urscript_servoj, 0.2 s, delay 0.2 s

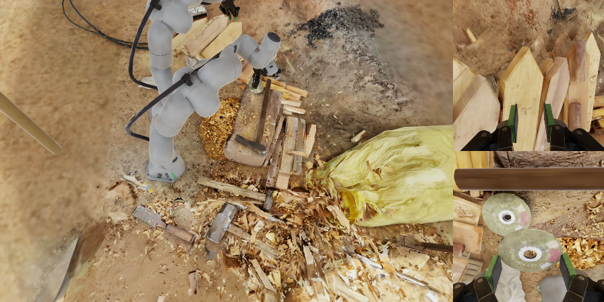R joints 0 25 41 -97 -7 108 56, 484 194 235, -19 5 -98, -23 -97 0, 79. L joints 20 6 34 -114 -20 131 10, 405 674 282, 29 7 -95, 81 -56 21, 37. Camera 260 -875 1524, 3 45 -89, 100 -7 0
servoj([-0.0034, 0.4294, 0.7238, -1.6849, -0.1215, 1.8872, 0.9801]) # right
rq_move(24) # right
servoj([0.3547, 0.1116, 0.5937, -1.9942, -0.3548, 2.2805, 0.1717]) # left
rq_move(148) # left

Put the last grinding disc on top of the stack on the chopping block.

servoj([0.0774, 0.6379, 0.6894, -1.5574, -0.1735, 1.9208, 0.9876]) # right
rq_move(55) # right
rq_move(149) # left
